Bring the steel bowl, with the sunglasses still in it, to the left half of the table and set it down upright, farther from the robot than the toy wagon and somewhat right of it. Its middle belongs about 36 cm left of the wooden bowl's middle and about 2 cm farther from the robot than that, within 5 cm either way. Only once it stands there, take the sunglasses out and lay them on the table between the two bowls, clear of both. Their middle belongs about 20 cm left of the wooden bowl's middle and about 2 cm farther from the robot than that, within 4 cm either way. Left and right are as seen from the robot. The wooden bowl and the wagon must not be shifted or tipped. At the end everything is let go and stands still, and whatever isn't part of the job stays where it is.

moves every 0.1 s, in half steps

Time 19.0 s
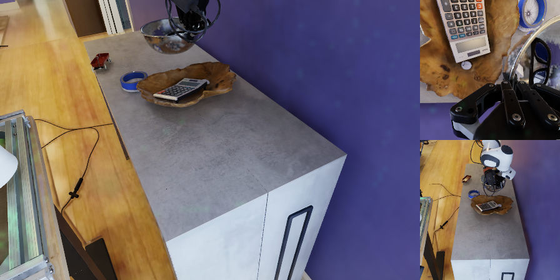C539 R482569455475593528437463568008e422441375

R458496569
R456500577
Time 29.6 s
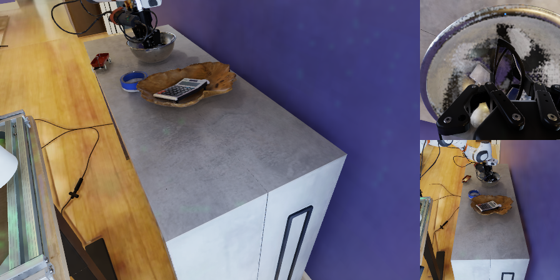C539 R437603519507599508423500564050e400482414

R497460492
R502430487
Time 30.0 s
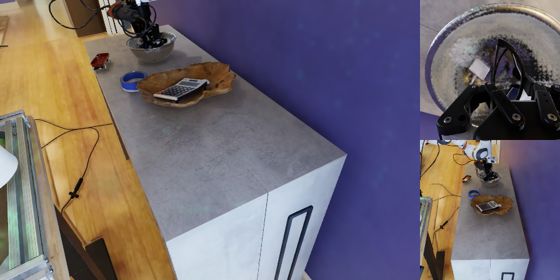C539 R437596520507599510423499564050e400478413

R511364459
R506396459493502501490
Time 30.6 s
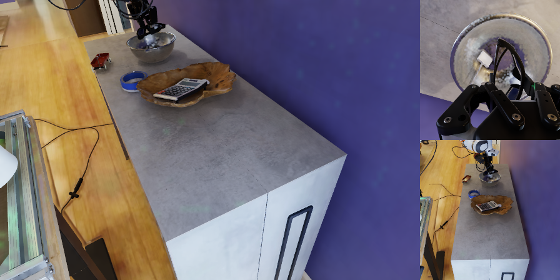C539 R438582518506599510423498564050e399468408

R501490479494500499490
R503486484
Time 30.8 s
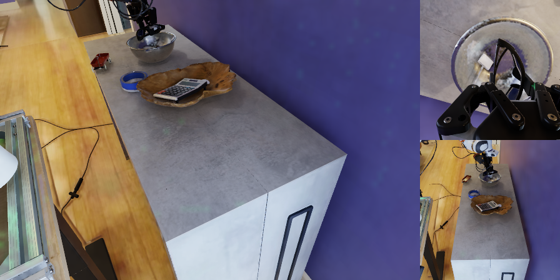C539 R438583516505599509423498564050e399467408

R506484487
R506488492
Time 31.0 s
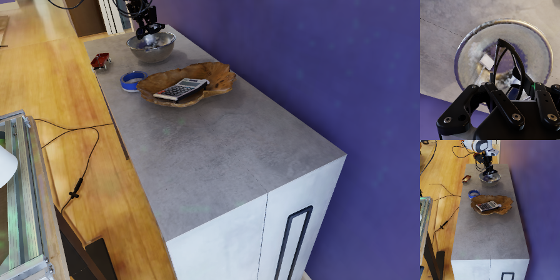C539 R438582516505600508423499564050e399466408

R502494496
R501500498
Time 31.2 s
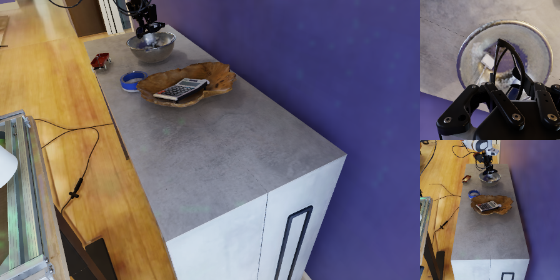C539 R438580515506600508423500564050e399466407

R499504502
R501506503
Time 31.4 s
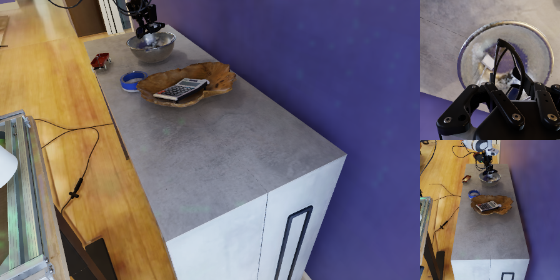C539 R438581515506600507423500564050e399465407

R500504504
R500502504
R500502504
R500502504
R500502504
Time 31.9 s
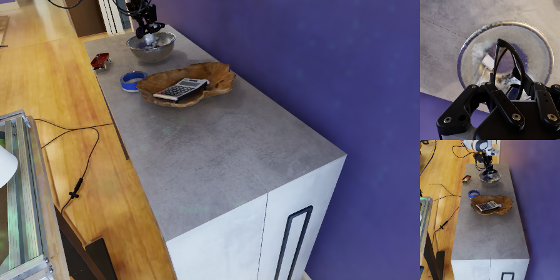C539 R438581515506600507423500564050e399465407

R500502504
R500502504
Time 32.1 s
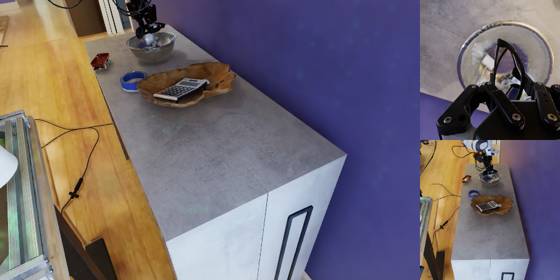C539 R438581515506600507423500564050e399465407

R502502505
R502502505
R502502505
R502502505
R502502505
R515502478
R530500452501498498490
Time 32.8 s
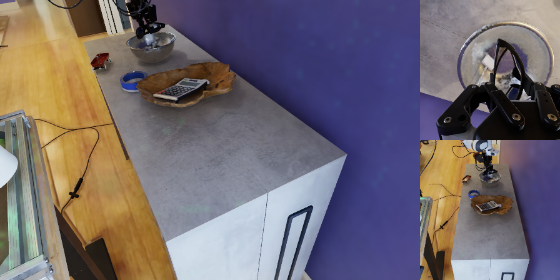C539 R439581514506600507424500564050e399465407

R535500441
R541494420
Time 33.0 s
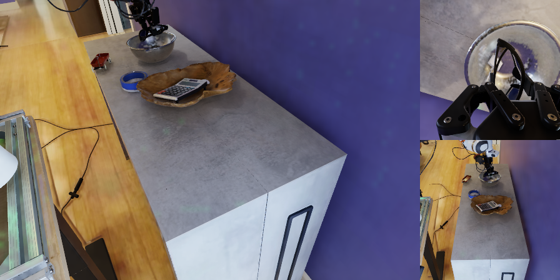C539 R442583511508599507424501565050e400464406

R539484405501494503490
R539478395501492503490
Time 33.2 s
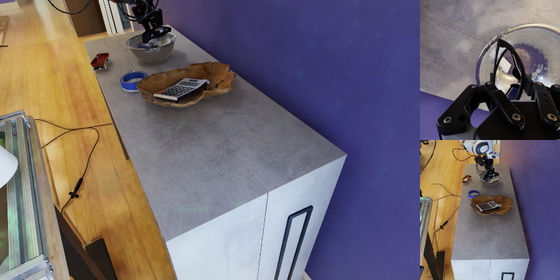C539 R446583506508599508424501565050e401462405

R528478409501492503490
R525478406501492503490
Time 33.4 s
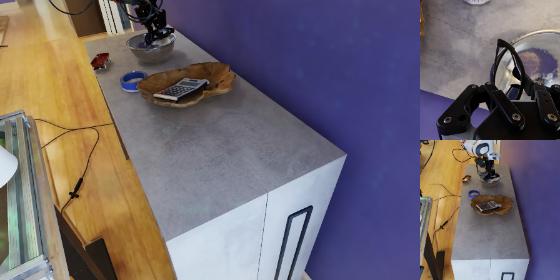C539 R449582501508599508424501565050e402458402

R526482404501492503490
R530484397501492503490
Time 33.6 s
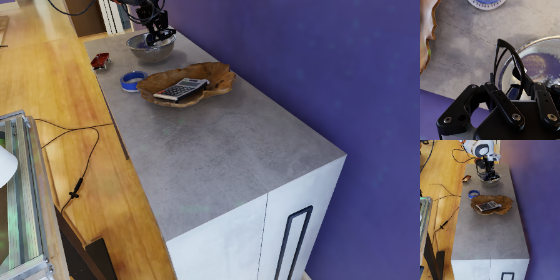C539 R452582495508599507424501564050e403455400

R525486412501492503490
R522506417501492503490
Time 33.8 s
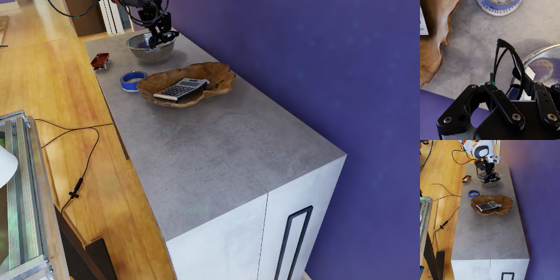C539 R455582490507599507423501564050e405453398

R520526421501492503490
R516538426501492503490
